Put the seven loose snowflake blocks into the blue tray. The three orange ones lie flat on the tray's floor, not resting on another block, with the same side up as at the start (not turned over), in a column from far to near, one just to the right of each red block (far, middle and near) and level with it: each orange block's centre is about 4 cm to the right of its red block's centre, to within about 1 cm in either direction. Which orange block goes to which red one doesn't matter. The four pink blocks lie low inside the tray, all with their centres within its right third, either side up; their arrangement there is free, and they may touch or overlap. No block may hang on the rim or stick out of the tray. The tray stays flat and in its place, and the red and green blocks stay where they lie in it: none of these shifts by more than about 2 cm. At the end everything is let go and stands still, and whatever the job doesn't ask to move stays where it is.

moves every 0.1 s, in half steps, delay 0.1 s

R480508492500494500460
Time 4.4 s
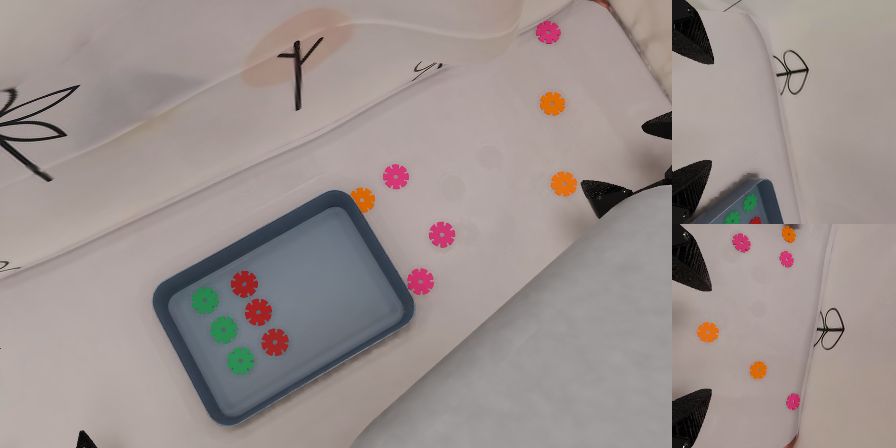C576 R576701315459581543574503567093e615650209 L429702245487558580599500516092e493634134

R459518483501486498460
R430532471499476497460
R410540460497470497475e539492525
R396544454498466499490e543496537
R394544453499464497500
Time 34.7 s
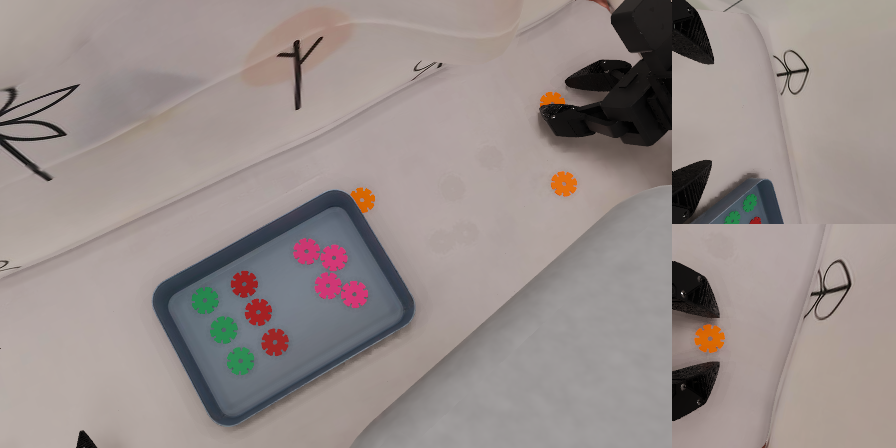C576 R570722340459582539569499573044e610659235 L429702245487558580599500516092e493634134

R501514498e527492509
R503510497
R499506497497498501475
R499502497497500501475
R503502499500500500481
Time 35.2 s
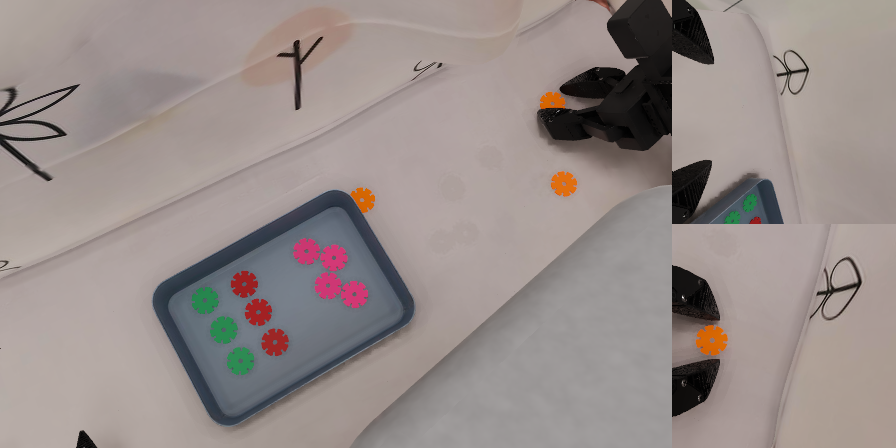C576 R570725340458582539569500573034e613658236 L429702245487558580599500516092e493634134

R503502497501500498491e520492504
R501494498498500499491e523492507
R501486498498500499491
R496468500
R496456500
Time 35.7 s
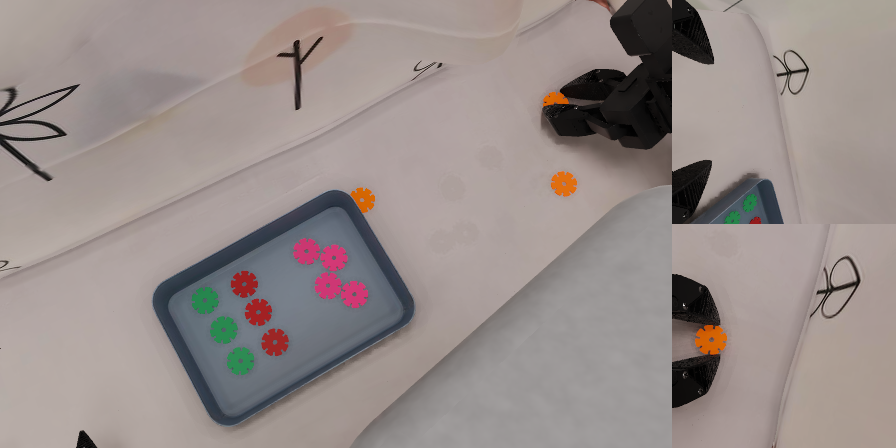C576 R571723340459583538569501572029e616657237 L429702245487558580599500516092e493634134

R498460504
R500470504e520492510
R499484502e516494509
R501494503
R499500497
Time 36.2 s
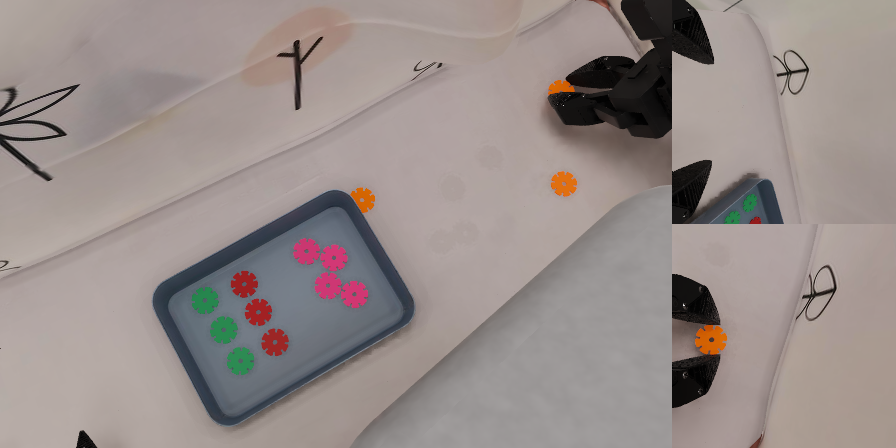C576 R570716340459582539569500572029e619656238 L429702245487558580599500516092e493634134

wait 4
R476496484500492500490
R455494468500486500490
R424490444500478500490
R406488430500474500490
R392486420500470500490
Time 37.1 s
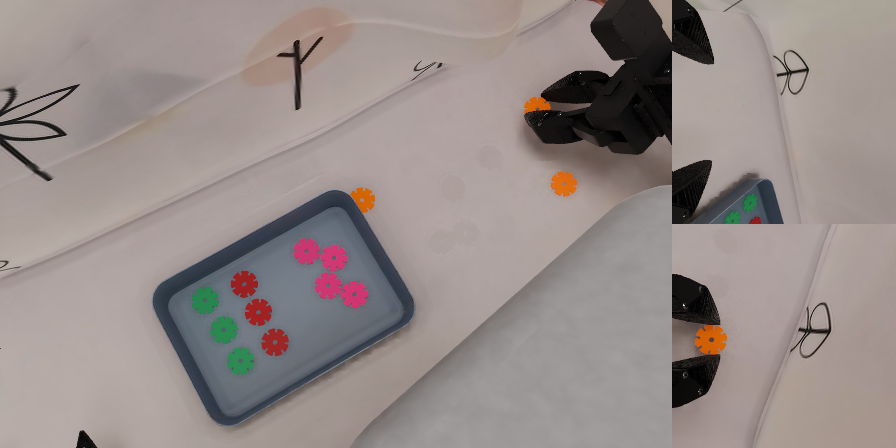C576 R560714333455583534561500579030e619656238 L429702245487558580599500516092e493634134

R391486419500470500490
R389484419499470502490
R388482421499468502490
R387484422502468501490
R387486422502468501490
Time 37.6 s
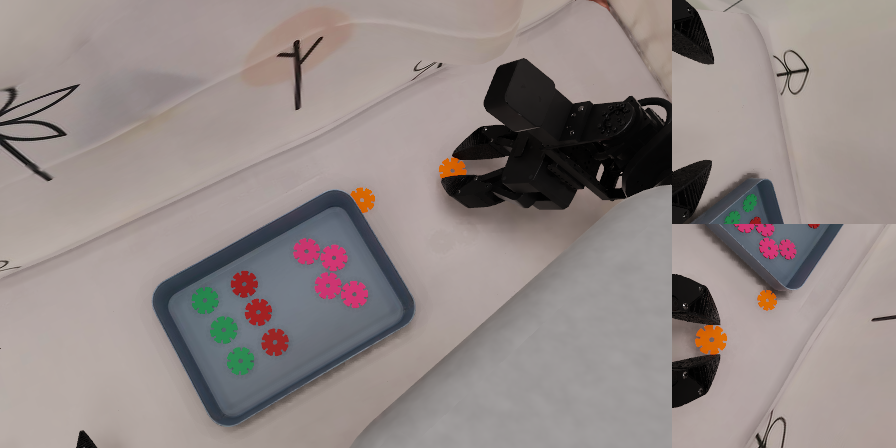C576 R533711312448583521538501592030e618656241 L429702245487558580599500516092e493634134

R387488418499468502490
R387490422502468501490
R385494422502470501490
R386498420500470500490
R395512426500470500490
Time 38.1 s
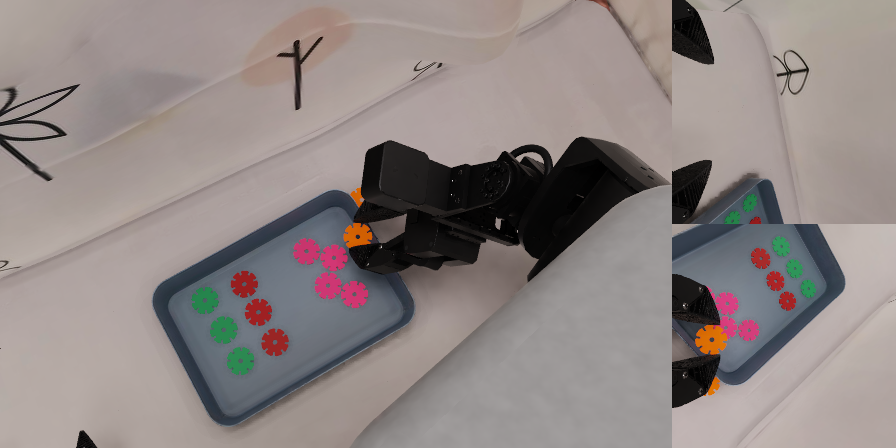C576 R506710292444583507513500599030e609660251 L429702245487558580599500516092e493634134

R404528434502472501490e438512509
R436552456500482500490e460510487
R463566469498490499490
R491558490
R499538493
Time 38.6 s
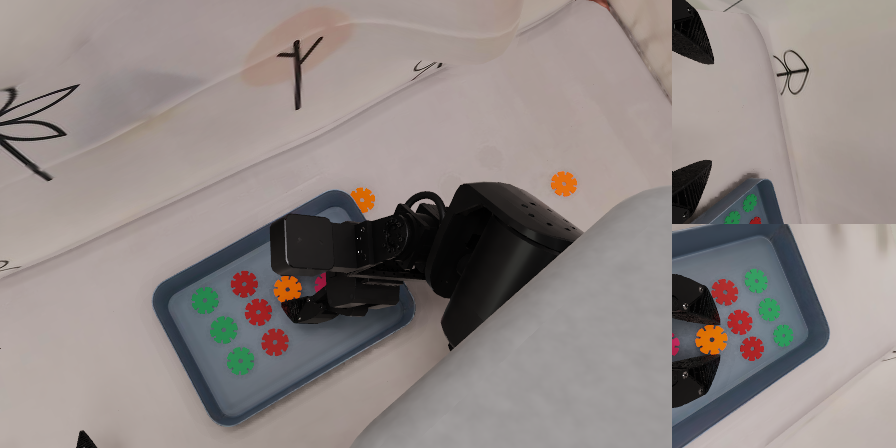C576 R488719280443582498496500600030e598662252 L429702245487558580599500516092e493634134

R500518500500500500514
R499508502500500500510
R500502500500500500508
hold
hold
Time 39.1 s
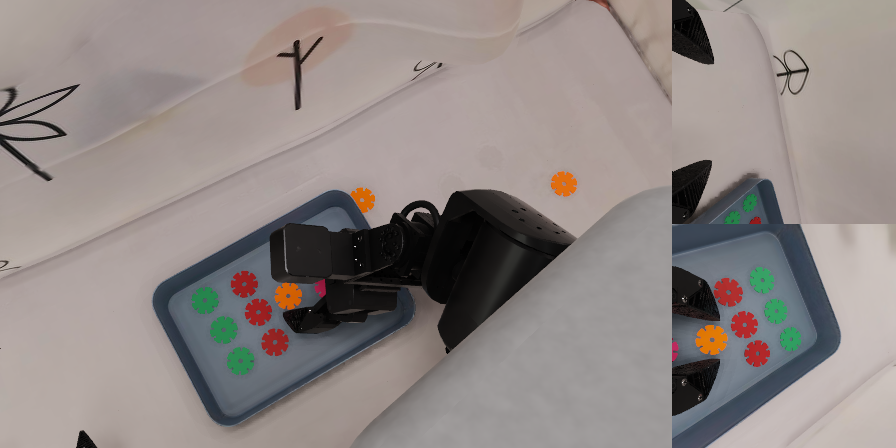C576 R488723280444583497495500600039e598662251 L429702245487558580599500516092e493634134

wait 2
R505472504500502500500
R508442506
R535428519500510504500
R565432532502520505500
R605462544501530503506
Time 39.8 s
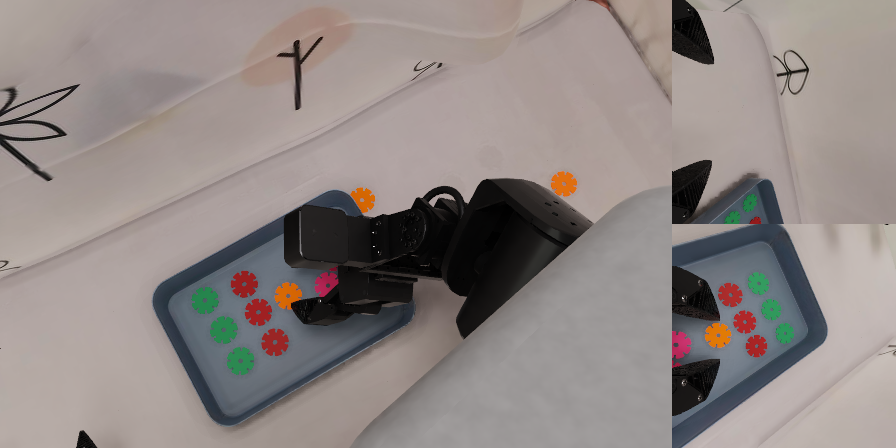C576 R494713282443582500501500600039e601661250 L429702245487558580599500516092e493634134

R621482548500532504506
R637504551498536504505
R639508552499538502500
R642516549499538502500
R639518552501536503500
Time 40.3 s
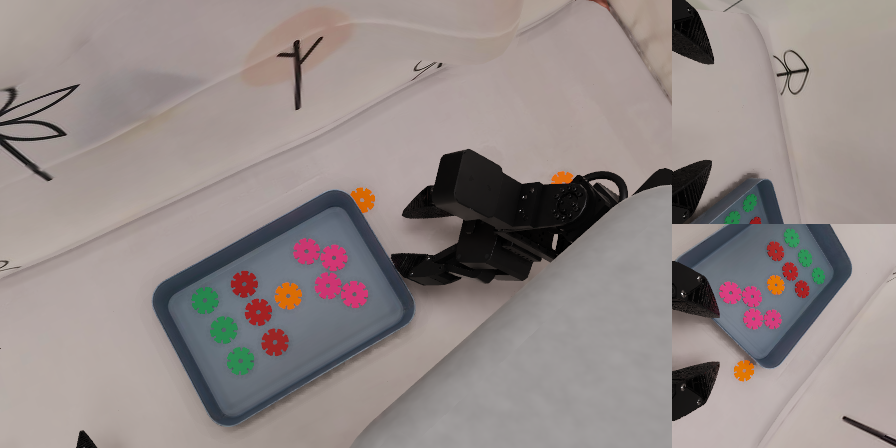C576 R523709295442579518530500595045e619655231 L429702245487558580599500516092e493634134

R643528551499538502500
R643532551499538502500
R642536549500538500500
R641534551500536500500
R617528541500530500500e511480479
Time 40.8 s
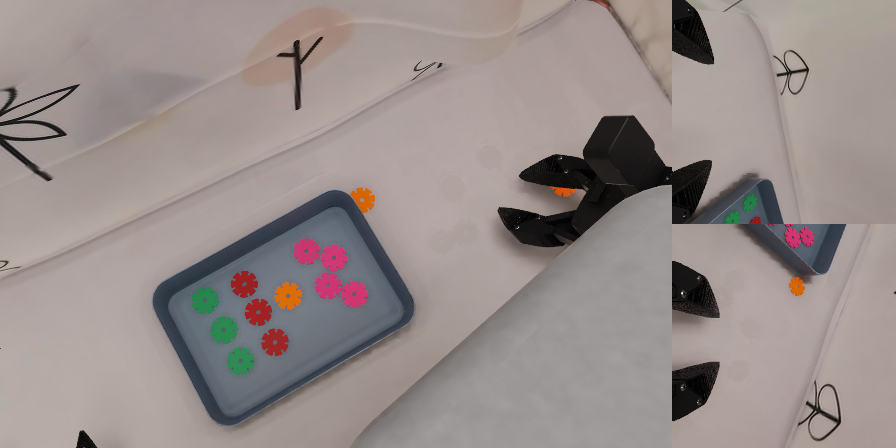C576 R556715309448577537558500582045e623647211 L429702245487558580599500516092e493634134

R596524534500526500500e520482493
R551512517500512500500
R520506504
hold
hold
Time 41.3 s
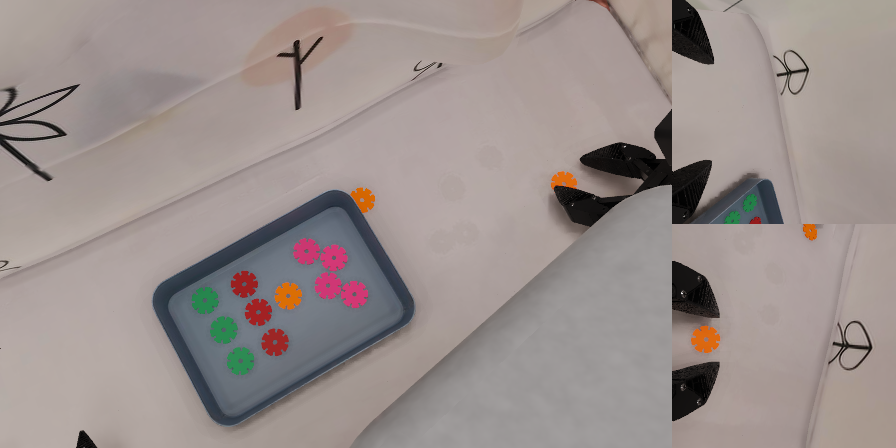C576 R572718314453576544569500573045e624644208 L429702245487558580599500516092e493634134

hold
R501520498
R501538498
R501536498
R498522499e522492514
R497512501e528488516
